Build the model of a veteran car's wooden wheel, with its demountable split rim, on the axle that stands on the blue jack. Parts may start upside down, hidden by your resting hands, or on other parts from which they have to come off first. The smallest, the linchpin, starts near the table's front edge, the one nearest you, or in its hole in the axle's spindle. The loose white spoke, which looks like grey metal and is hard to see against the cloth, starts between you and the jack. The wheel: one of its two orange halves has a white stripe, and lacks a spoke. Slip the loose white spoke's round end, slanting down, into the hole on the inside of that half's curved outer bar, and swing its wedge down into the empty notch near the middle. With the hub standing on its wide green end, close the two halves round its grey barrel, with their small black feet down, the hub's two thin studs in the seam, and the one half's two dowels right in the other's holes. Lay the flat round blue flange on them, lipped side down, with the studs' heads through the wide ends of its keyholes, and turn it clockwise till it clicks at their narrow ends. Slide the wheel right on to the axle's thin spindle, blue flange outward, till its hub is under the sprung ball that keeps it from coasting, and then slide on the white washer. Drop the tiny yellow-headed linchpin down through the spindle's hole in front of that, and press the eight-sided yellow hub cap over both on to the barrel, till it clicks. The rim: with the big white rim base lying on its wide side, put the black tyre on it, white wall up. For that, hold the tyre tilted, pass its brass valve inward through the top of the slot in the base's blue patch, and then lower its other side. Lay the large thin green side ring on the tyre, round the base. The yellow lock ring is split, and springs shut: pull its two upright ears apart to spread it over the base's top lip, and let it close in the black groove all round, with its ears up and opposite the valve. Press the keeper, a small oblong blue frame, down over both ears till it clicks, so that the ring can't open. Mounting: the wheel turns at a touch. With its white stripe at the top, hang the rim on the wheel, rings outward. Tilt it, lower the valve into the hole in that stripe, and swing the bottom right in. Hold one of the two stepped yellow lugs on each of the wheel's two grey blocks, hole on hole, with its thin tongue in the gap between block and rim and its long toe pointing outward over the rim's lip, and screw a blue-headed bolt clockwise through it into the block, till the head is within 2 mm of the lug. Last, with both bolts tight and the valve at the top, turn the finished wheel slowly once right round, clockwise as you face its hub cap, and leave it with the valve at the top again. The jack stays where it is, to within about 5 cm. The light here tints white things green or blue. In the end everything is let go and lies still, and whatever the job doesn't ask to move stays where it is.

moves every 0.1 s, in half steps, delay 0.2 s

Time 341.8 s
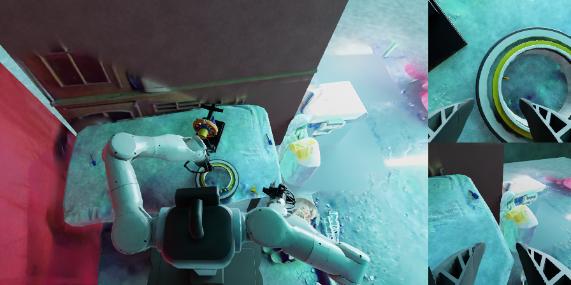C560 R582802369529552581594500467040e605721270 L490804394522597515558499419056e418698357

L497498503
hold
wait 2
L501512502501500502483
L504522505501500502483
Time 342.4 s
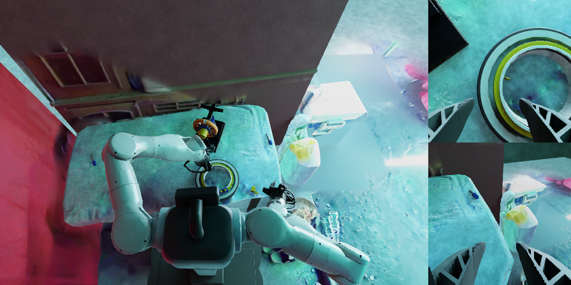C560 R582802369529552581594500467040e605721270 L490804395522596515558500419056e418698357

L510528503500500500491
L507518502
L506516500500500500484
L508518503500500500484
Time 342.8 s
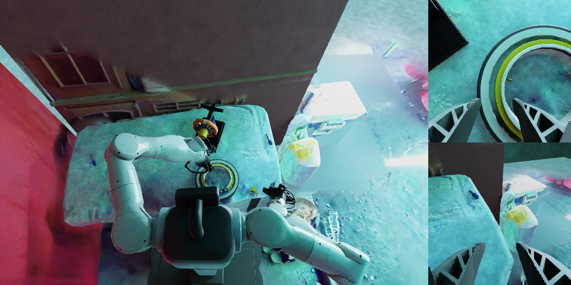C560 R582802369529552581594500467040e605721270 L490807396520597515559501419039e419700358

L508522503500500500491
L507518502
L506516500
L506514500
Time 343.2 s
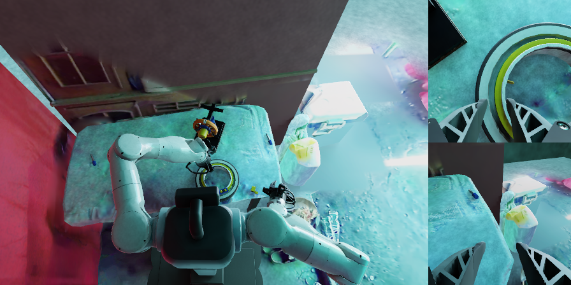C560 R582802369529552581594500467040e605721270 L491811396520597516559501419024e421703359

L506514500
L506512500
L506512500
L506512500
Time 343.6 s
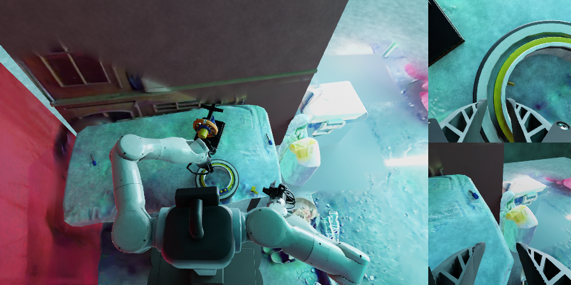C560 R582802369529552581594500467040e605721270 L492813397520597516559501419024e422704359

L506510500
L506510500
L506510500
L506510498
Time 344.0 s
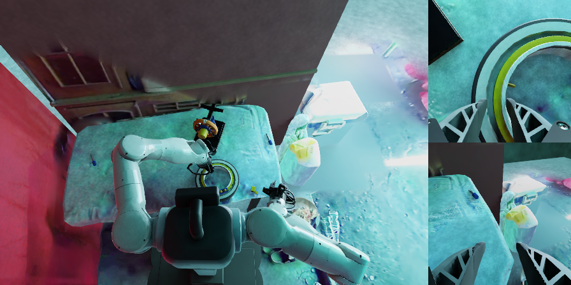C560 R582802369529552581594500467040e605721270 L492815397520597516559501419024e423706360

L506508500
L506506498
L504506499
L504508499
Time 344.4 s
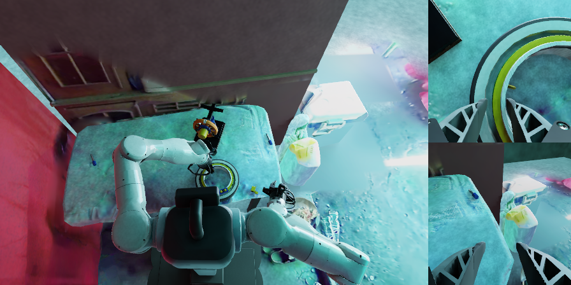C560 R582802369529552581594500467040e605721270 L492817397520597516559501419024e424707360

L506510500
L506510500
L506510500
L506506498
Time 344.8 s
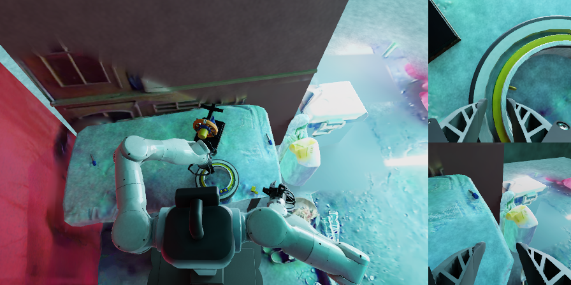C560 R582802369529552581594500467040e605721270 L493818397520597516559501419024e424707360

L506504498
L504502499
L504502499499500498482
L504502499499500498482
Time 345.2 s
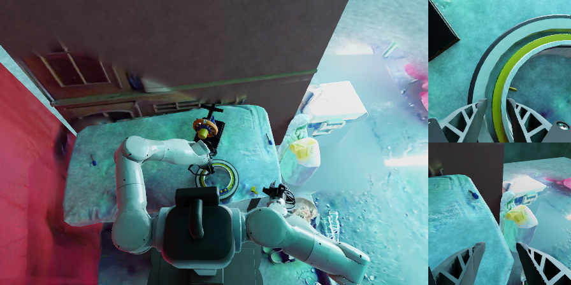C560 R582802369529552581594500467040e605721270 L493819398520597516559501419024e425708360

L502502499500500500491
L502502499500500500491
L502502499500500500491
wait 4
L502472499
L502444499
L506418504507504497490
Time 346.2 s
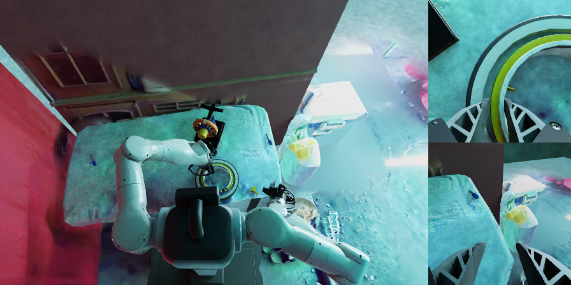C560 R582802369529552581594500467040e605721270 L493818397520597515559500419016e424707360

L504412505515506499490
L503408503519510499490
L502404506523514500490
L496404512528514500490
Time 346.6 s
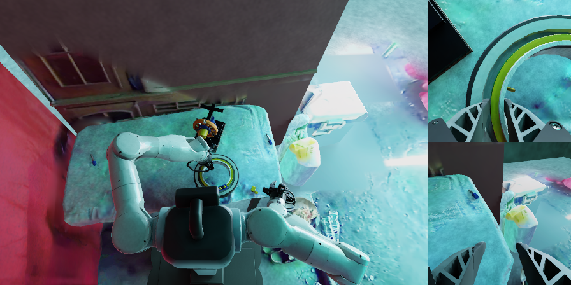C560 R582802369529552581594500467040e605721270 L492803398520596521557506418016e420698358

L495406515532514499490
L491412521534516500490
L488418524534518500490
L483430528532516501490
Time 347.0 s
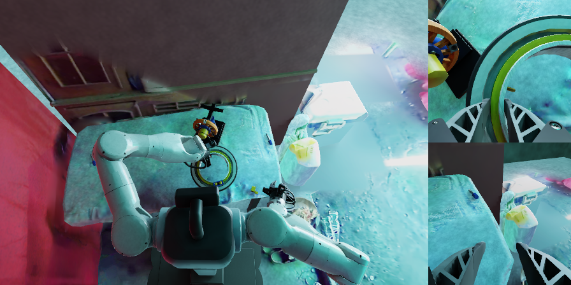C560 R582802369529552581594500467040e605721270 L490784401522589539548525416016e413687353

L481438529532516501490
L479450529534516500490
L479458529534516500490
L481472524528512500490
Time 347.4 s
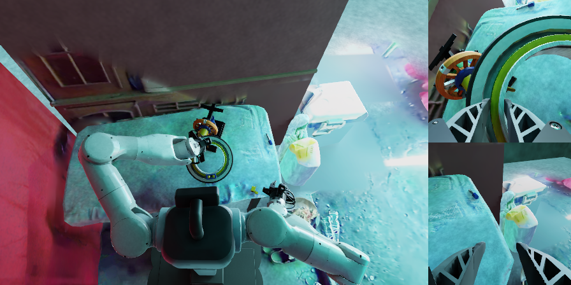C560 R582802369529552581594500467040e605721270 L486770407527577557538546420016e406681347

L487478522523510500490
L486482520522510500490
L490484514515506499490
L491488516516506498490
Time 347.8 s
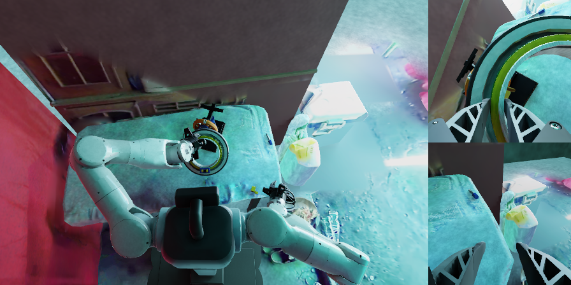C560 R582802369529552581594500467040e605721270 L483765412532566568531560426016e401680344

L489486521523512500490
L486492518522510500490
L487494518523510500490
L490496519526512501490
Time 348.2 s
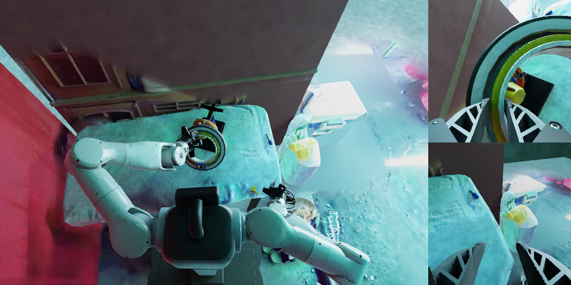C560 R582802369529552581594500467040e605721270 L479763416537555575525571435016e398681342

L489500515520508501490
L490500514523510500490
L490502514530512499490
L491506510517508500490
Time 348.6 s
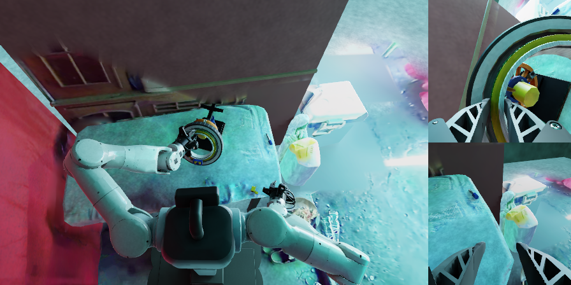C560 R582802369529552581594500467040e605721270 L477762419543542580520582446016e397684342

L498504511513506499490
L503498514517508500490
L502504512515506501490
L504500509511504500490
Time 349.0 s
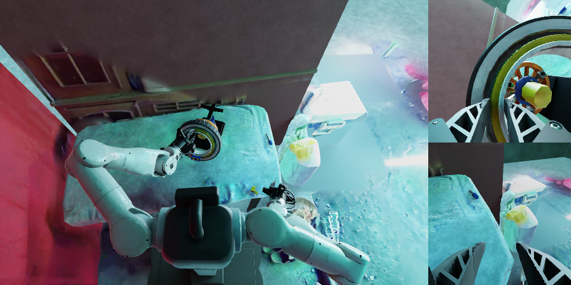C560 R582802369529552581594500467040e605721270 L476763422548531582516589457016e397688344

L504498509
L506496511
L506496511
L508496510
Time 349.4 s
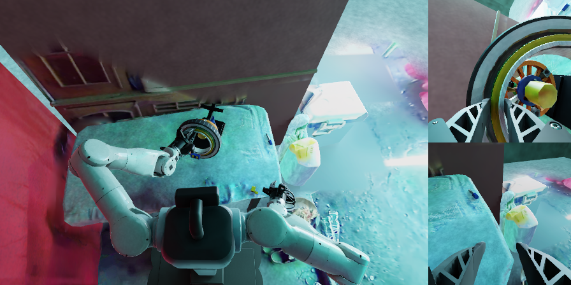C560 R582802369529552581594500467040e605721270 L476764424549526583515591462016e398690345

L508494510
L507494508
L507494508
L505496509
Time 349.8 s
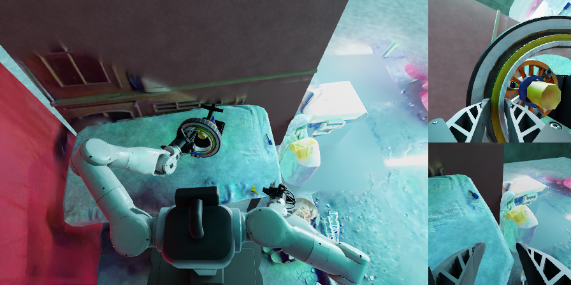C560 R582802369529552581594500467040e605721270 L477764425550526583515591462016e399690346

L507494508
L507496508
L508494510
L505496509
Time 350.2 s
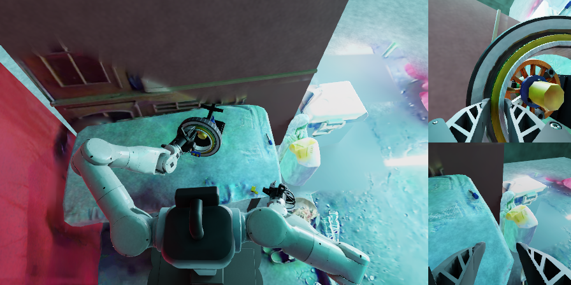C560 R582802369529552581594500467040e605721270 L477764427550526583515591462016e400690346

L505494509
L507496508
L507494506
L505494502
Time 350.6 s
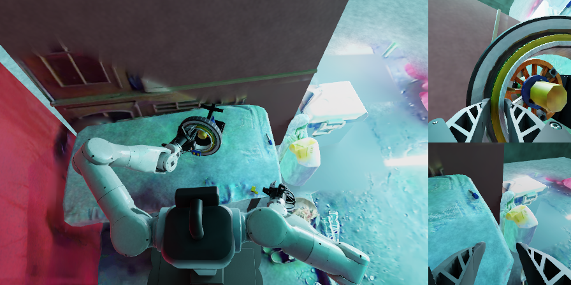C560 R582802369529552581594500467040e605721270 L477764428550526583515591462016e400690347

L505494502
L505494502
L505494502
L504496500
hold
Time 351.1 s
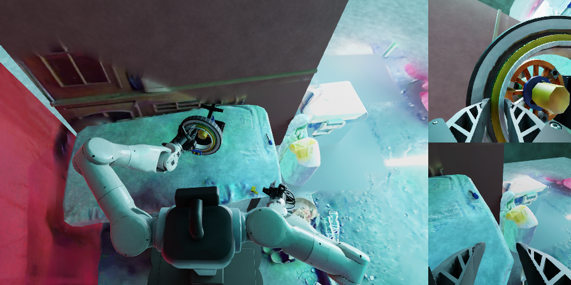C560 R582802369529552581594500467040e605721270 L478764429550526583515591462016e401690347

hold
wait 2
L504500509
L506498517
L507500519498500501490
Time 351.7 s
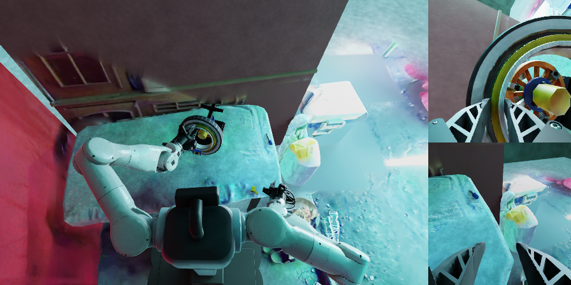C560 R582802369529552581594500467040e605721270 L478764429550526583515591463016e401690347

L505500513
L505500513
L505500513
L505500513
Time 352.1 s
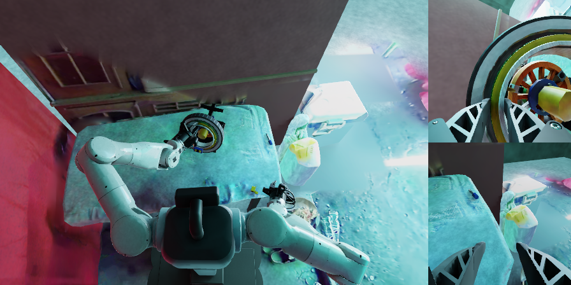C560 R582802369529552581594500467040e605721270 L480763432550526583515591462016e403690348

L504502511
L504502511
L502502510
L501500508
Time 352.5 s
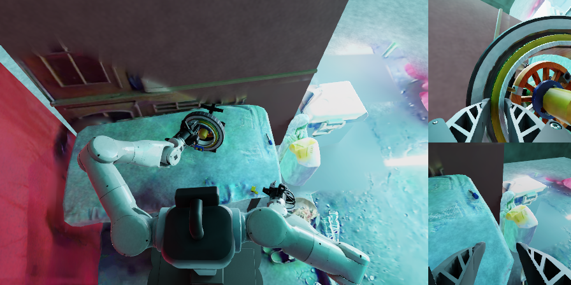C560 R582802369529552581594500467040e605721270 L481763435550526583515591462016e404691349

L503502507
L503502507
L502502506
L500502506
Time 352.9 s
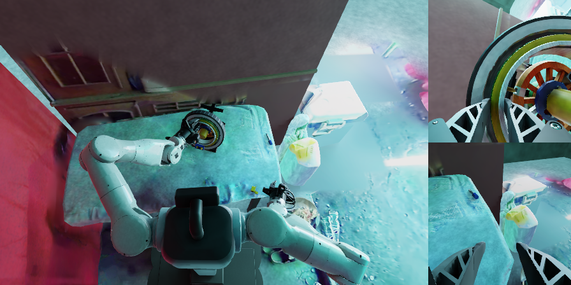C560 R582802369529552581594500467040e605721270 L481763436550526583515591462016e405691350

L503502507
L502502506
L502502506
L500502506
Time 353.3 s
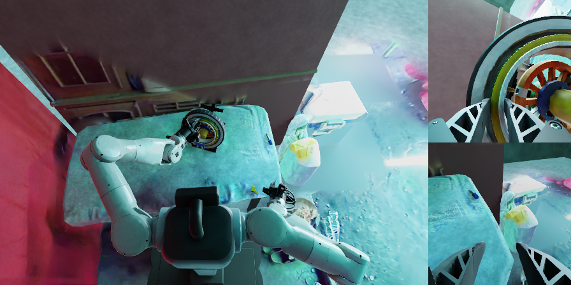C560 R582802369529552581594500467040e605721270 L482763438550526583515591462016e405691351

L501502508
L503502507
L503502507
L500502504
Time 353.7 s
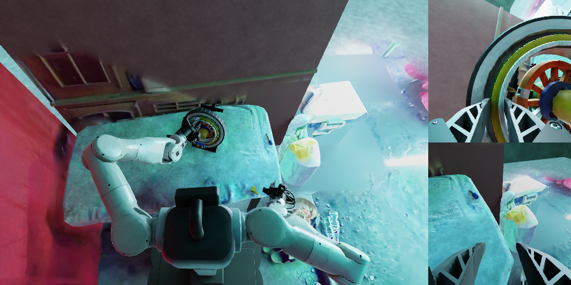C560 R582802369529552581594500467040e605721270 L482763439550526583515591462016e406692351

hold
hold
hold
L499506498501500502490
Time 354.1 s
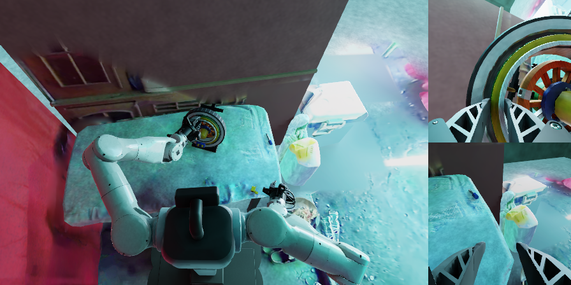C560 R582802369529552581594500467040e605721270 L483763440550526583515591462016e407692351

L500508500
L498506501503500501490
L498506501
L497508499504500499490
L499506498
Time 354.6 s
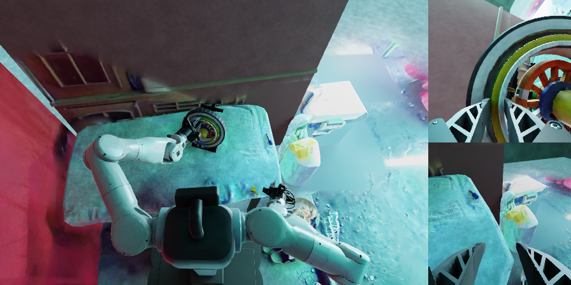C560 R582802369529552581594500467040e605721270 L483764440550526583514592463016e407693352

L497508499504500500490
L497506499508500499490
L499506498
L499506498504500499490
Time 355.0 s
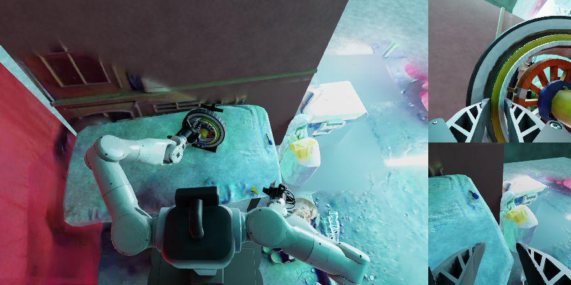C560 R582802369529552581594500467040e605721270 L482765440550523583515592465016e407694352

L500504500506500498490
L499508498
L499506498506500500490
L499506498508500499490
